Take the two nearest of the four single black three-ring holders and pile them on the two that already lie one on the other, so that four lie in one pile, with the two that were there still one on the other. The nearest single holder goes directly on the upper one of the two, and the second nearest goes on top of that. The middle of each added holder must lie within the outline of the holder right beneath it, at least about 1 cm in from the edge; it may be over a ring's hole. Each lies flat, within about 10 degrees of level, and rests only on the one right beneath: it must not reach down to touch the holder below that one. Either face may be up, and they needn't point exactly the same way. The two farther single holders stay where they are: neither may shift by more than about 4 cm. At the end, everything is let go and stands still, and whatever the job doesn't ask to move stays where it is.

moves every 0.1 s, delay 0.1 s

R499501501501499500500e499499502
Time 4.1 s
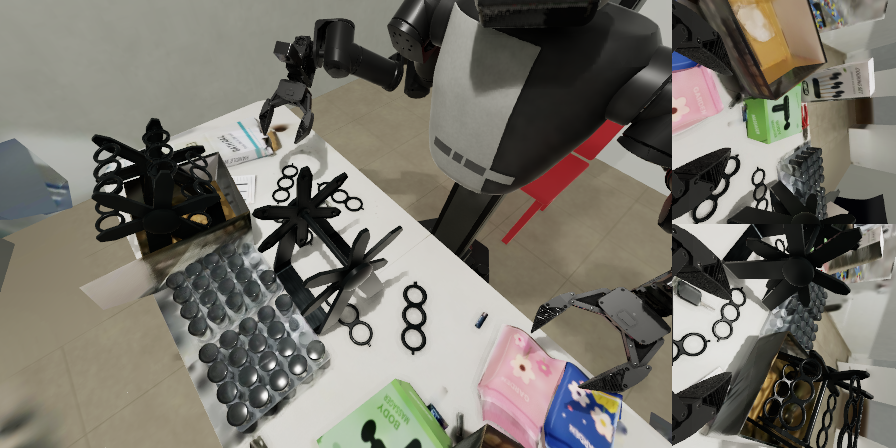C555 R460642417468558425408500539093e562623470 L590642277428557461454503589092e681604372

R497503502503497502500e496496507
R494507504506495503500e493491515
R492511506509492504500e488485522
R491514507512488506500e483480528
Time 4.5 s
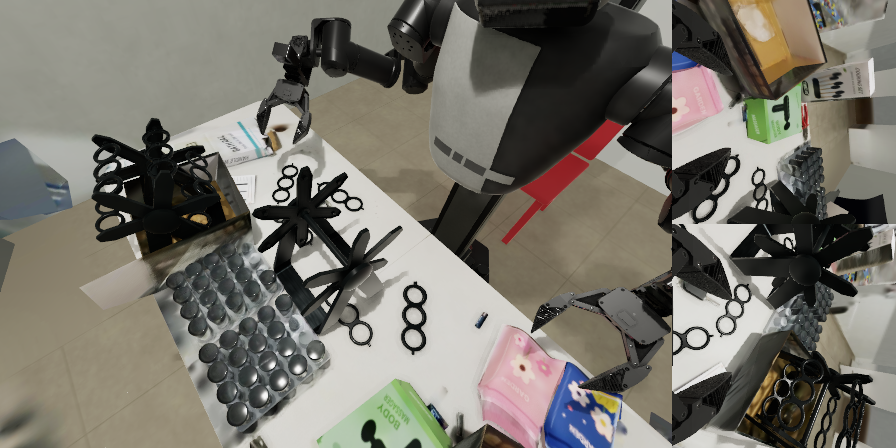C555 R458643418470561427406494534093e559620474 L590642277428557461454503589092e681604372

R491518507513486506500e479474532
R491522506515484506500e474469533
R493525505516481506500e468464533
R497528504515478505500e464460530
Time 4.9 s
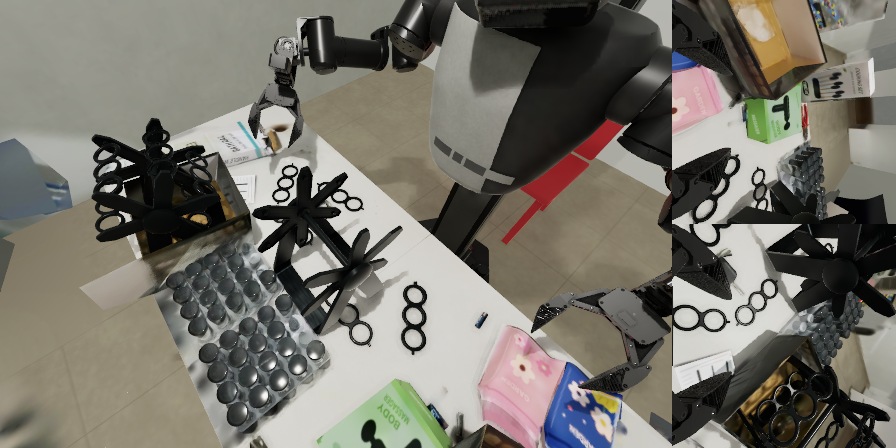C555 R453649420476570433403481514093e552611484 L590642277428557461454503589092e681604372

R502532503515475504500e459457526
R507534502514474503500e455455520
R514536502513473501500e452455513
R521538504512472499500e450457505
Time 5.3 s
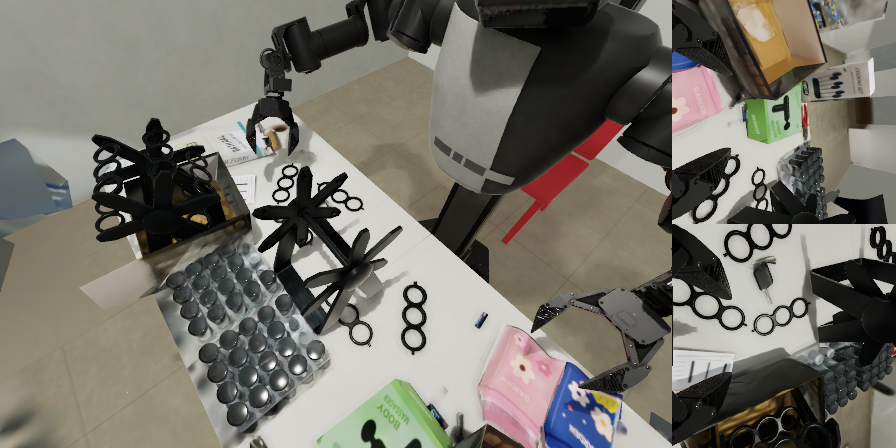C555 R453661419494582444409473470093e533592495 L590642277428557461454503589092e681604372

R527538505510471497500e448460496
R533537508509471495500e447464489
R537534511508472493500e449469482
R541530513506473491500e452476476
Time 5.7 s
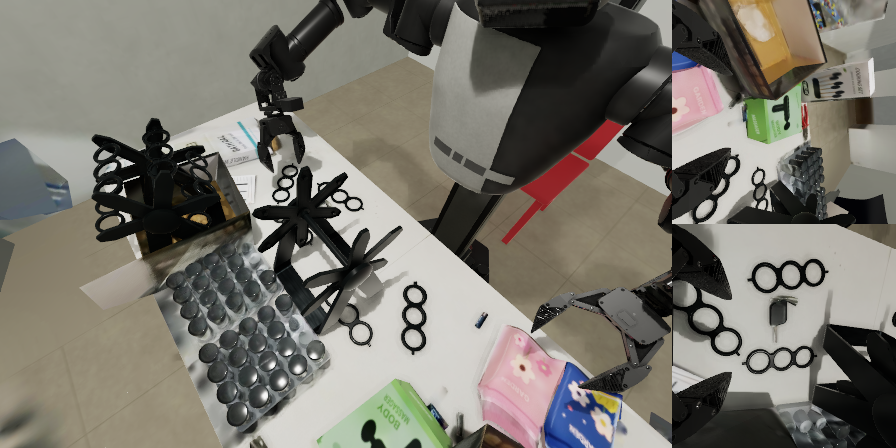C555 R464674419518588456429481432093e512577493 L590642277428557461454503589092e681604372

R542526515505475490500e456482472
R541522517505478489500e461488470
R539516517504480489500e466493470
R535512516503482490500e472496471
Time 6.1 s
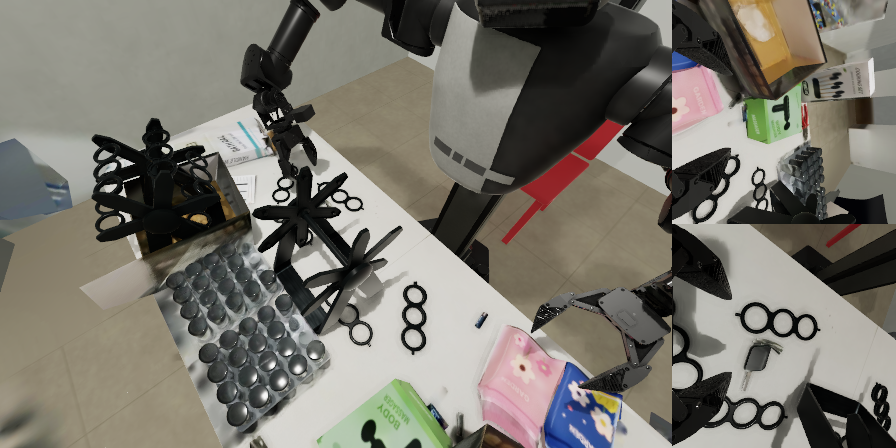C555 R481683424543586471456492411093e495570482 L590642277428557461454503589092e681604372

R531508515503485491500e477500474
R525505513502489492500e483501478
R517503510501492494500e488502483
R509502506501495496500e493502490
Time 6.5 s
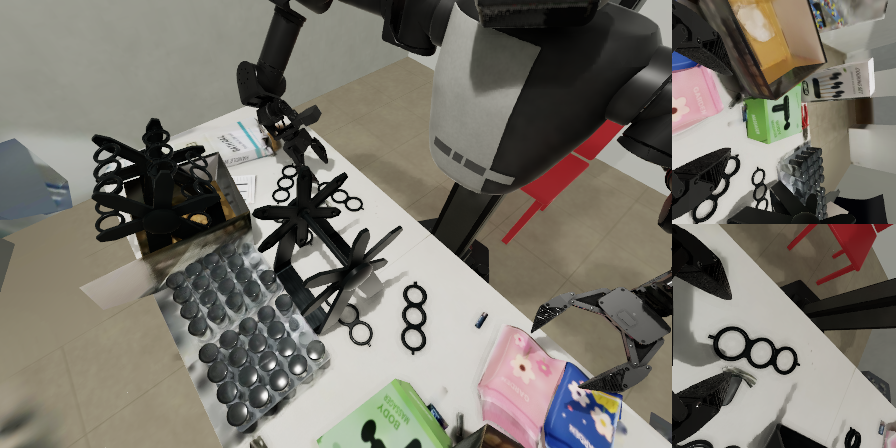C555 R492685428557581482472498404093e486569473 L590642277428557461454503589092e681604372

R504501503e497501496
hold
hold
hold
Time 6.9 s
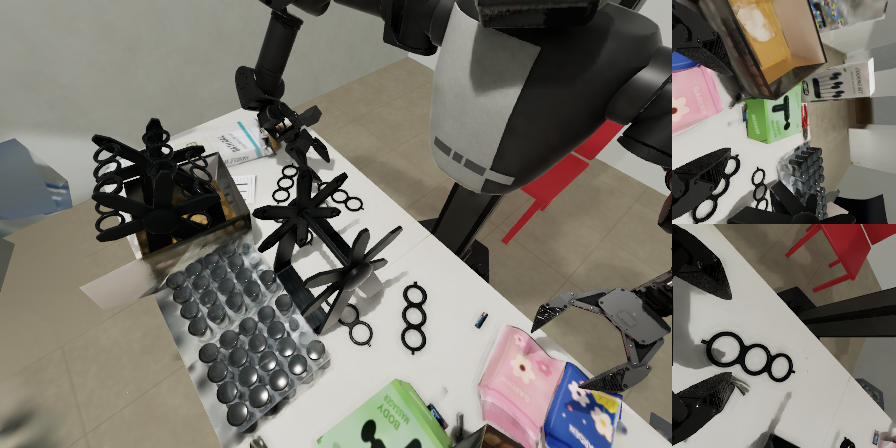C555 R495686429560579486477500403093e484570470 L590642277428557461454503589092e681604372

hold
R499503501500500500483
R499506501500500500483
R500509503501500500470
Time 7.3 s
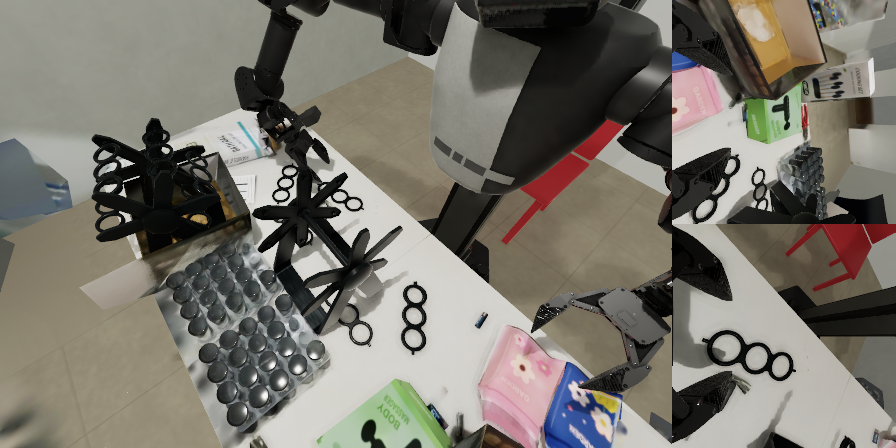C555 R494686429560579485476500403086e484570469 L590642277428557461454503589092e681604372

R501509504501499500477
R501508505500499500469
R500508504500500500478
R500509504501500500469
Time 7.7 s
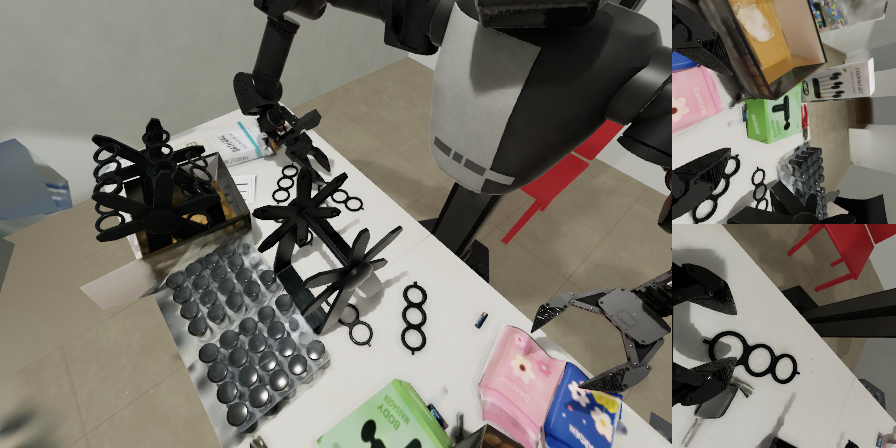C555 R494689430560579485477499403057e482571467 L590642277428557461454503589092e681604372

R500508503501499500478
R501511503500499500484
R500513502500500500493
R501509502
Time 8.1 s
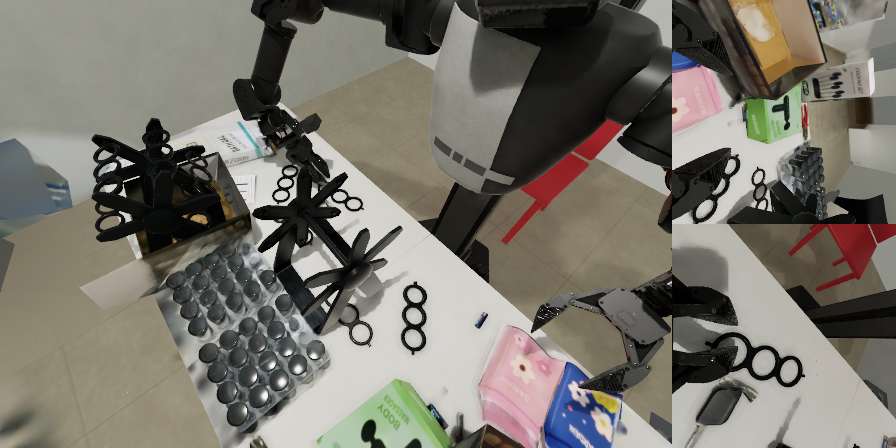C555 R494693430560579485477500403027e480573463 L590642277428557461454503589092e681604372

R501506502
R500505500
R500503501500500500475
R500501500500500500475
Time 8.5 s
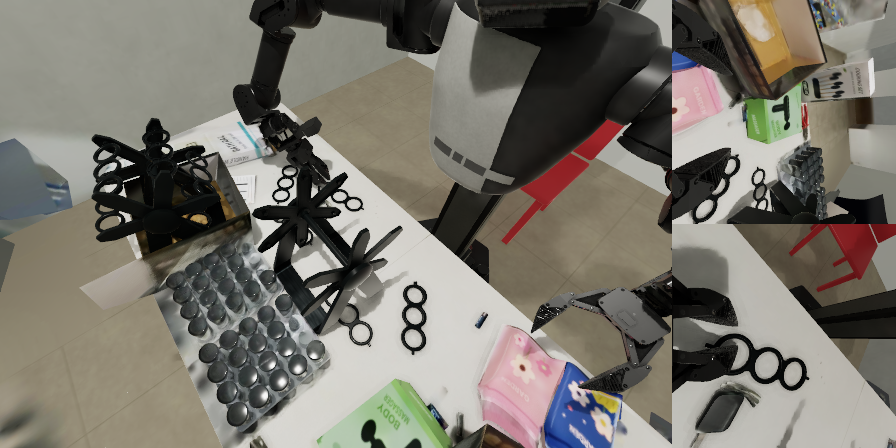C555 R494696431560579486477500403022e479575460 L590642277428557461454503589092e681604372

R500500500500500500483
hold
hold
hold
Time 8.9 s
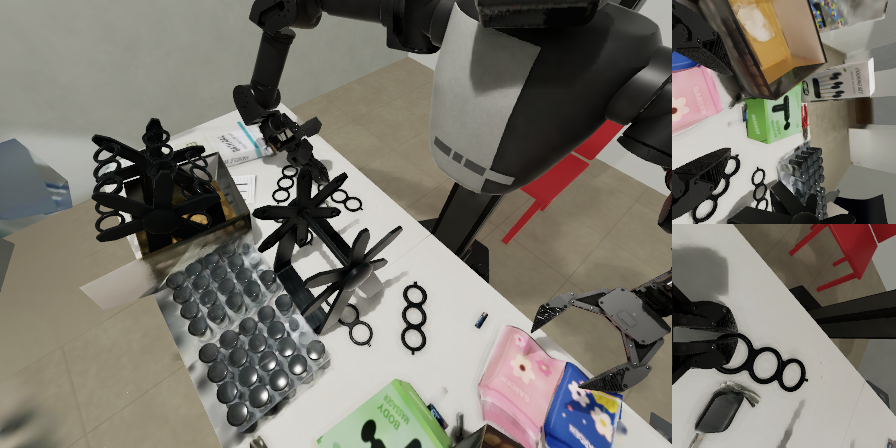C555 R494696431560579486477500403005e479575461 L590642277428557461454503589092e681604372

R500494501
R500489501
R500486498
R501485497
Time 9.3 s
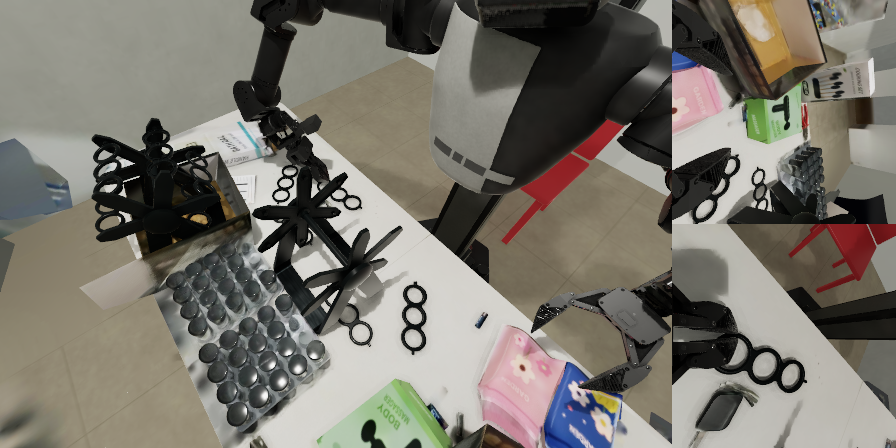C555 R494693431560579486477500403004e481573463 L590642277428557461454503589092e681604372

R503485495500502500497
R504486493500504501497
R506486492499505502497
R505488492499504501497
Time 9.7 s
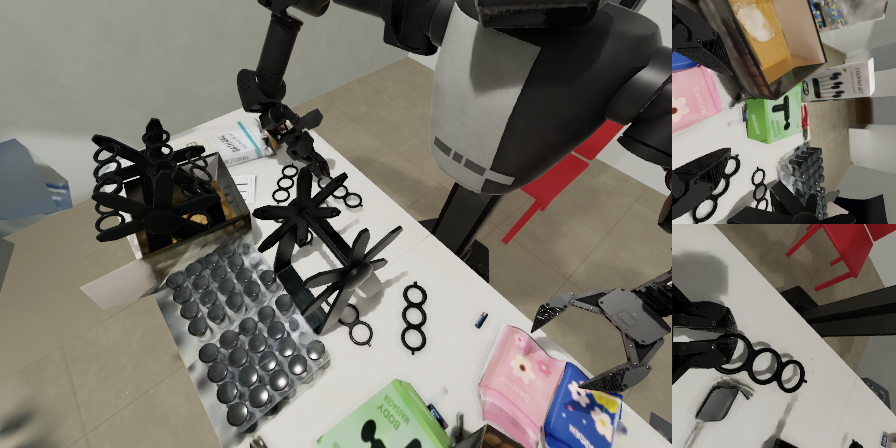C555 R495688430558580485474501404004e484570470 L590642277428557461454503589092e681604372

R502493493
R499498495
hold
hold
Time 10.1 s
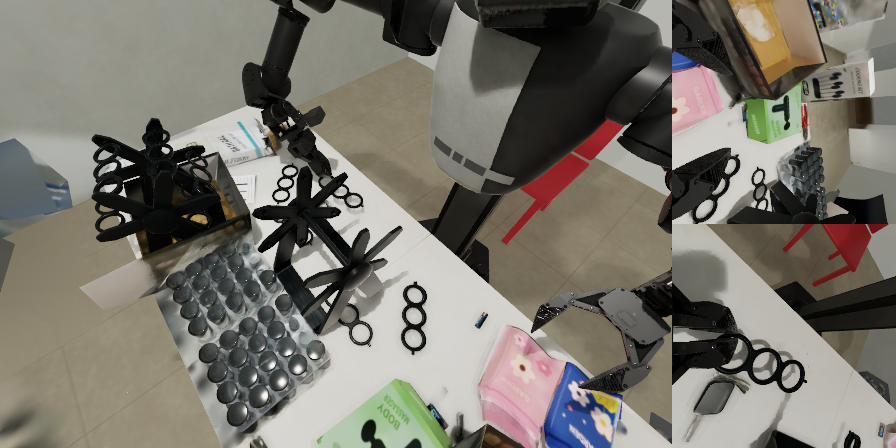C555 R496686428558580483471500404004e488570475 L590642277428557461454503589092e681604372

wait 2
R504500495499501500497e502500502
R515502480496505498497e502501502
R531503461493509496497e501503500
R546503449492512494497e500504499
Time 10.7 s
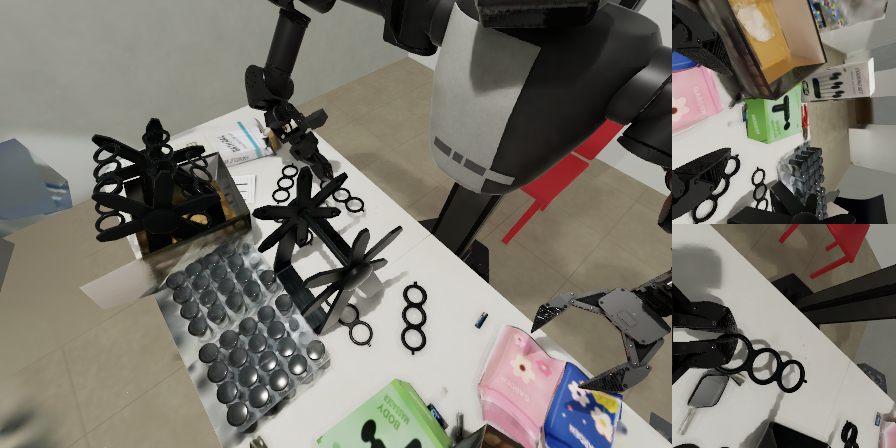C555 R499687422557579477466497406004e488570475 L590642277428557461454503589092e681604372

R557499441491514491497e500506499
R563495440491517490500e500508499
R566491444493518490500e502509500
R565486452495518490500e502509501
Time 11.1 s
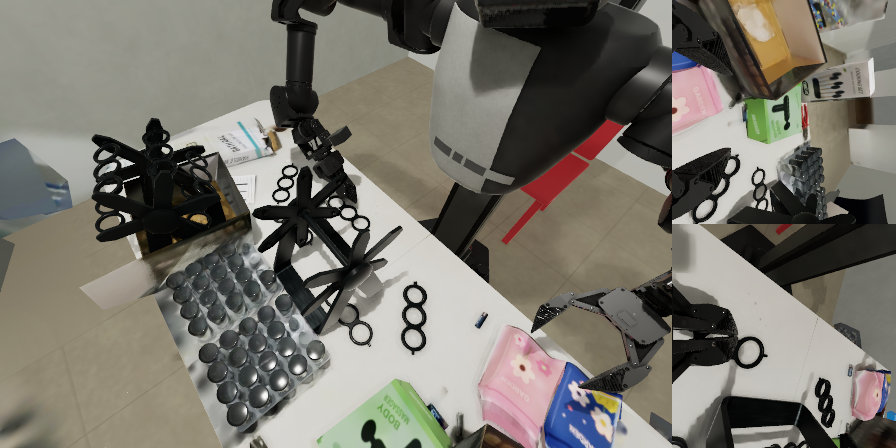C555 R519687398556569454444491418000e488572475 L590642277428557461454503589092e681604372

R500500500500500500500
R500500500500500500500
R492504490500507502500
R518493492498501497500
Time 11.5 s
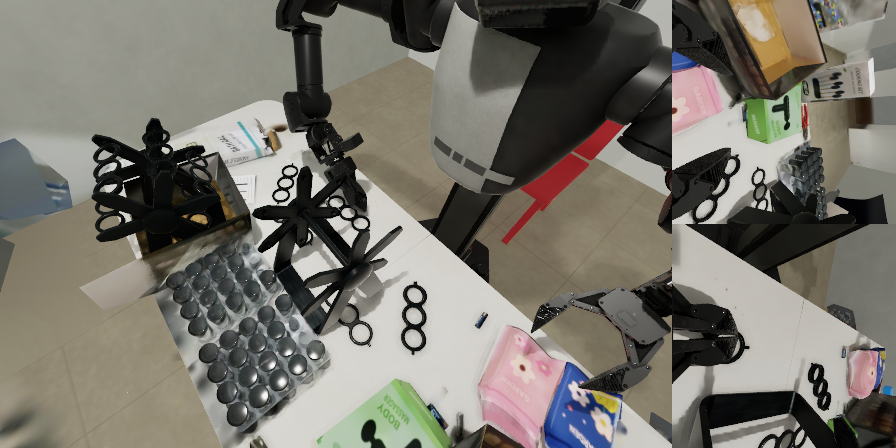C555 R526686391553566447435491424000e489573475 L590642277428557461454503589092e681604372

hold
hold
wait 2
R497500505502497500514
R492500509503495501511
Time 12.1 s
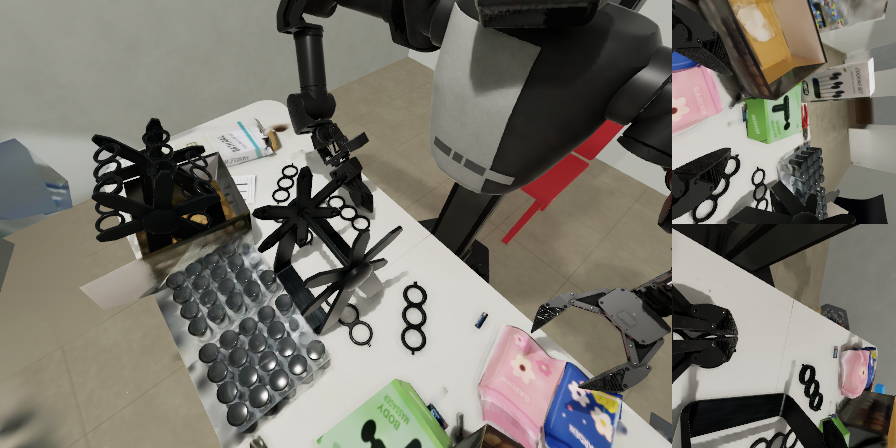C555 R528685391554565447435492424001e488574475 L590642277428557461454503589092e681604372

R486500508503495503510
R486500508503495503500
R489500506502496502500
R489500506502496502513
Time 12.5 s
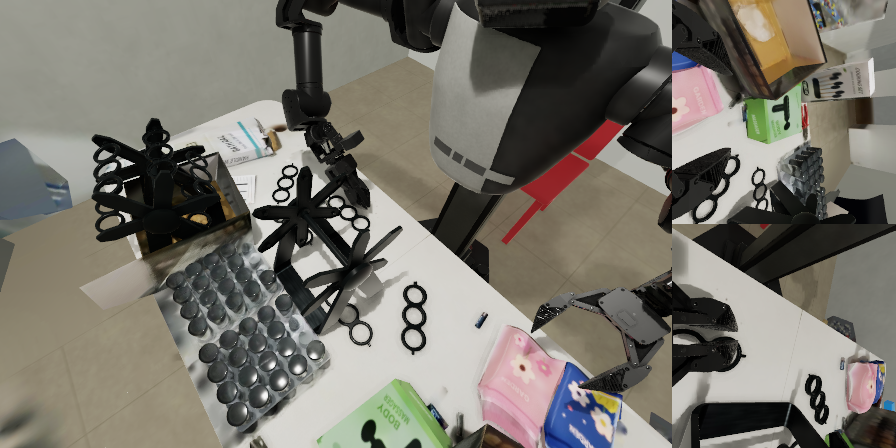C555 R525685395556569454441494419011e489573476 L590642277428557461454503589092e681604372

R490500507502495502513
R489500506502496502509
R490500506502496502500
R490500505502497502500
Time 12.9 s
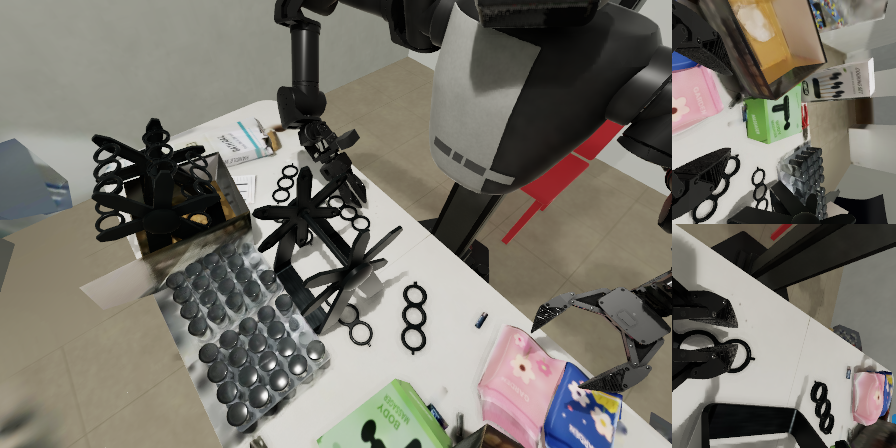C555 R522686398557571459446496416022e489572476 L590642277428557461454503589092e681604372

R491500504502497501500
R493500503
R494500502501498501513
R494500503501497501513
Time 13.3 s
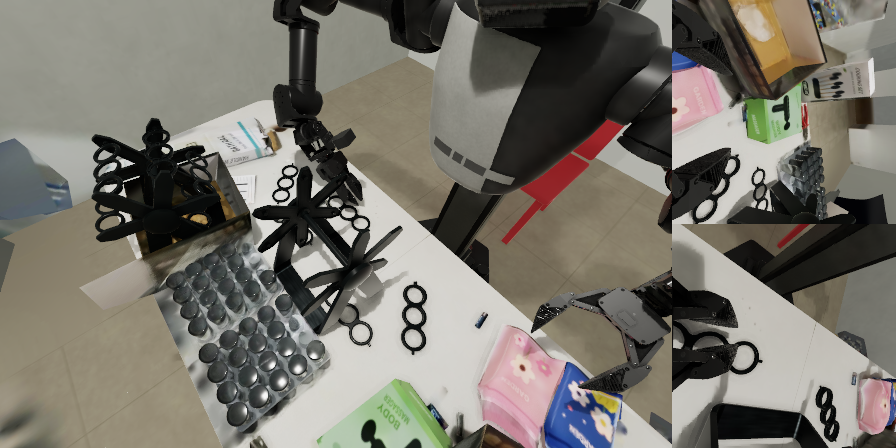C555 R519686400558573464449497414022e489572476 L590642277428557461454503589092e681604372

R493500503501497501510
R494500502
R495499501500498501500
R496499502
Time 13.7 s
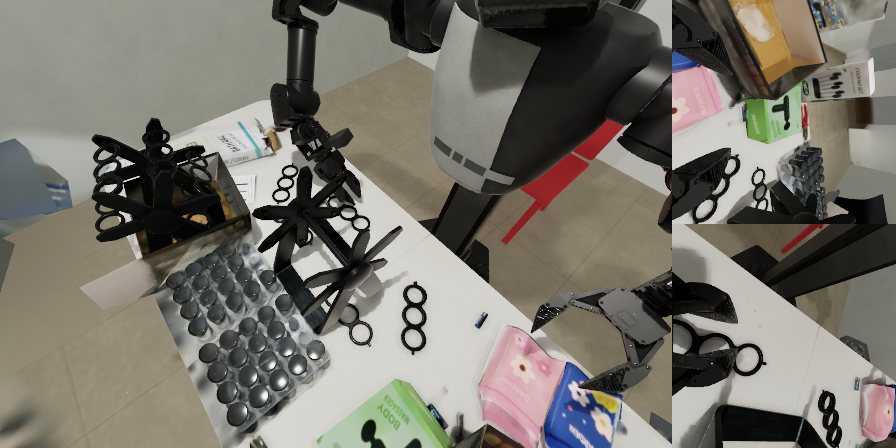C555 R518686402559574467453499412034e488572475 L590642277428557461454503589092e681604372

R495499501501498501500
R495500502
R495500501501498501500
R496500502
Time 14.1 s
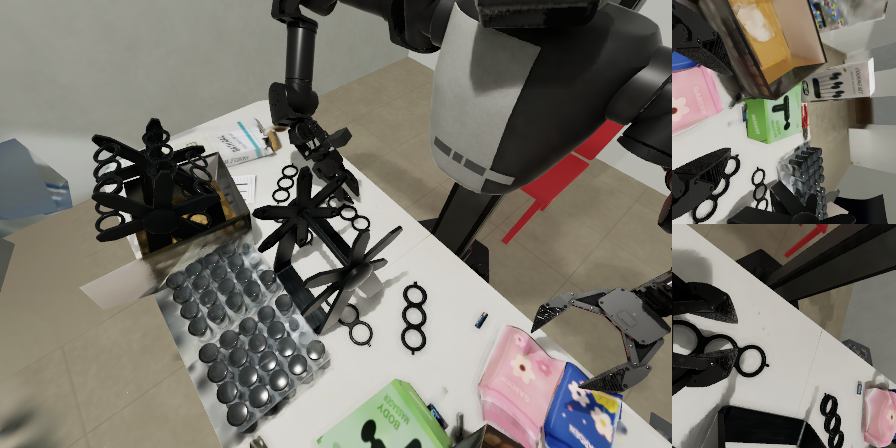C555 R517686403559575470455500411034e488572475 L590642277428557461454503589092e681604372

R495500501500498501500
R495500502
R495499501501498501500
R496499502
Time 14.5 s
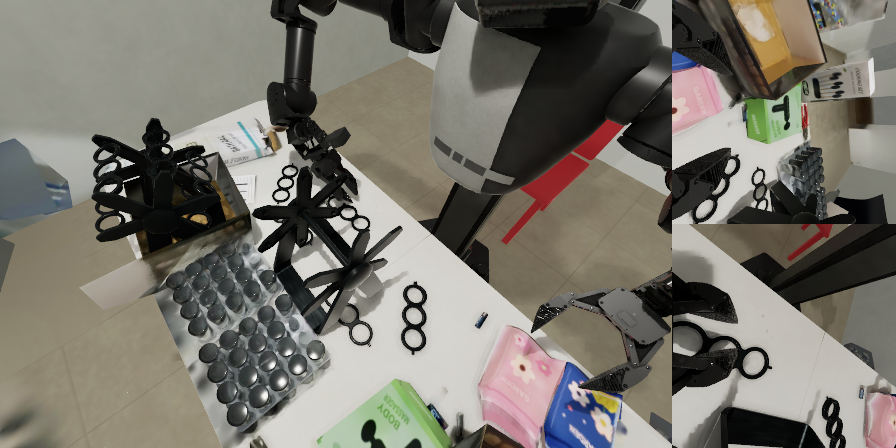C555 R515686405559576472457500410034e488572475 L590642277428557461454503589092e681604372

R496499500500498501500
R498500500
R497500499
R498499499
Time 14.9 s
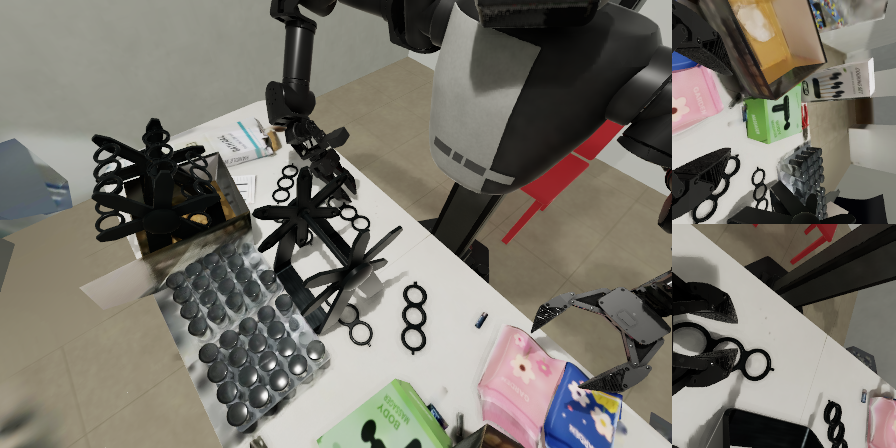C555 R515686405559576474458501409034e488572475 L590642277428557461454503589092e681604372

R499499499
R499499498
R499499498
hold
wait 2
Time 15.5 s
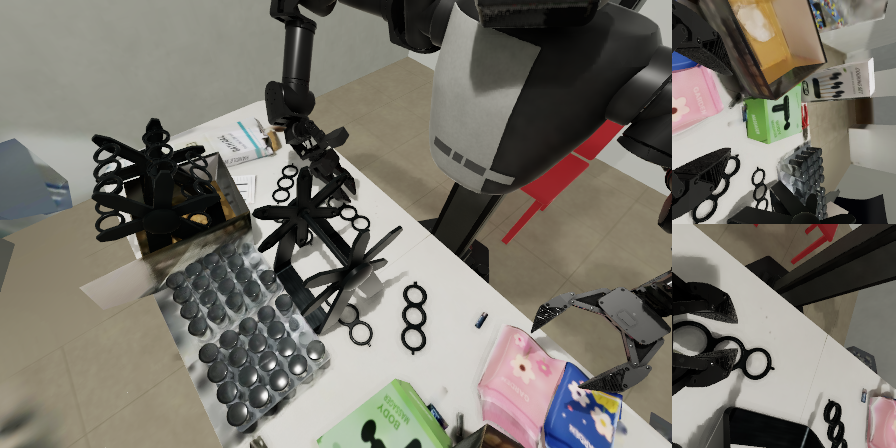C555 R514686405559576474458501409034e488572475 L590642277428557461454503589092e681604372

R500504500500500500491
R500508500500500500491
R500510501501500500492
R501509502
R501509501
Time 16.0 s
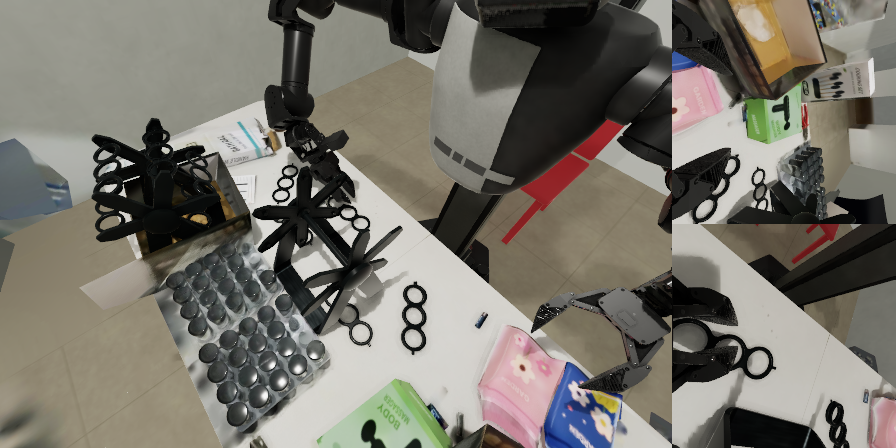C555 R514688404559576474459500409026e487573473 L590642277428557461454503589092e681604372

R501508502
R501507502
R501507502
R501506502
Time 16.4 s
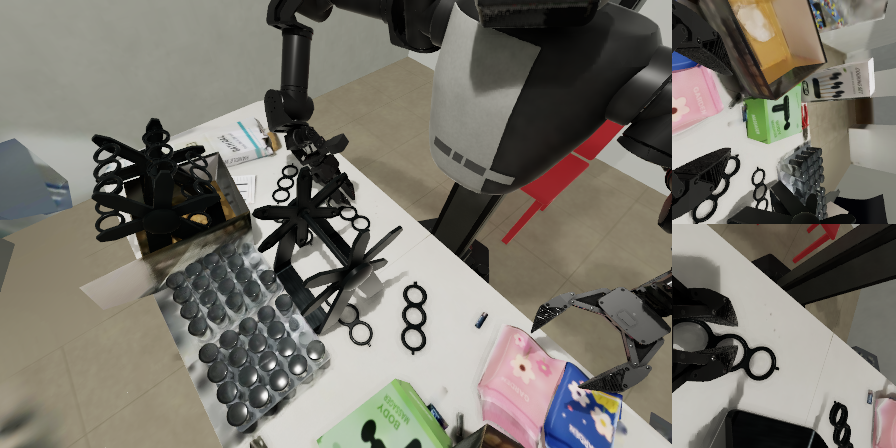C555 R514691404559577474459501409025e486574471 L590642277428557461454503589092e681604372

R501505502
R501505502
R501505502
R501505502
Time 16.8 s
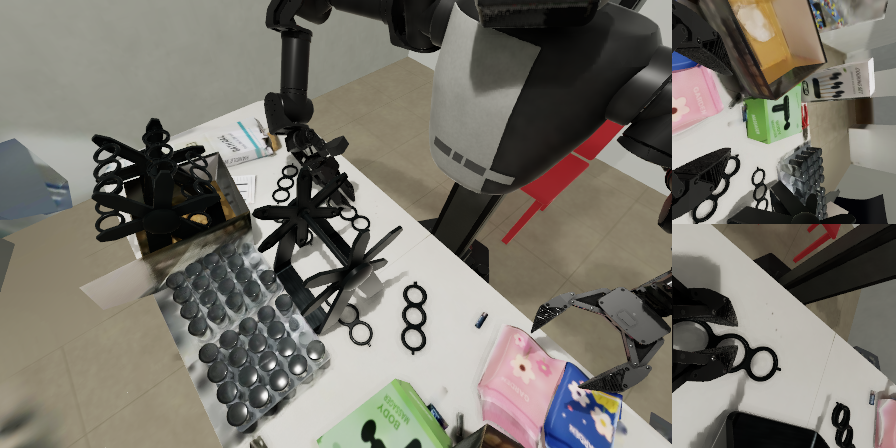C555 R514693404559577474459501409025e485575470 L590642277428557461454503589092e681604372

R501505502
R501505502
R500506502
R500505502
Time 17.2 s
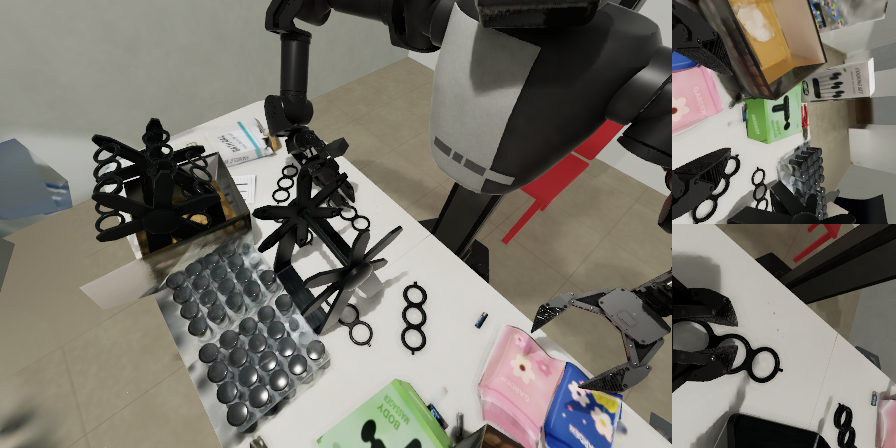C555 R514694404559577474459501409025e484575469 L590642277428557461454503589092e681604372

R501505502
R501505501
R501504502
R501502502
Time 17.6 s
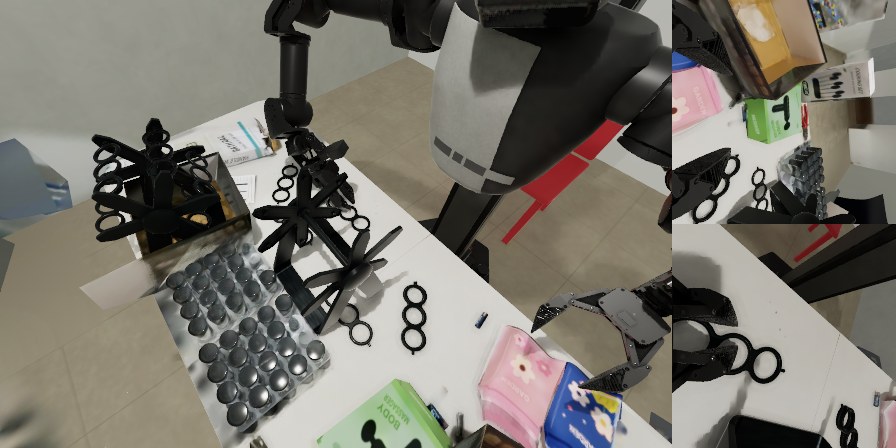C555 R514696404559577474459501409025e484576468 L590642277428557461454503589092e681604372

R501501502
R501501502
R501501502
R501501501
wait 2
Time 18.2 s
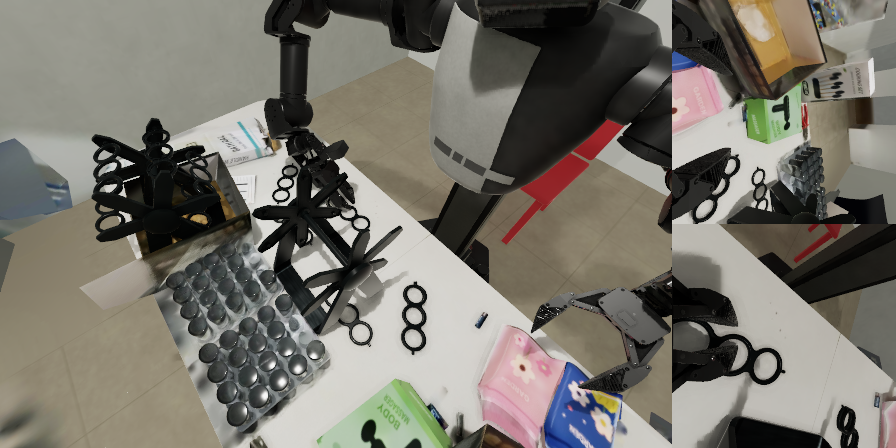C555 R514696405559577474459501409025e484576467 L590642277428557461454503589092e681604372

hold
R500501501500500500491
R500502500500500500491
R500501500500500500477
R500501501500500500481
R499501502500500500489
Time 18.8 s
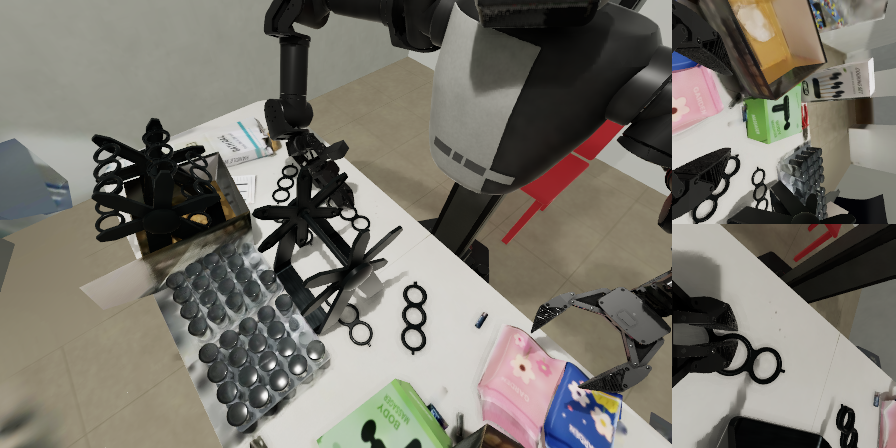C555 R514696404559576474459500409008e484577467 L590642277428557461454503589092e681604372

R499501502
hold
hold
R500496501
R500490501
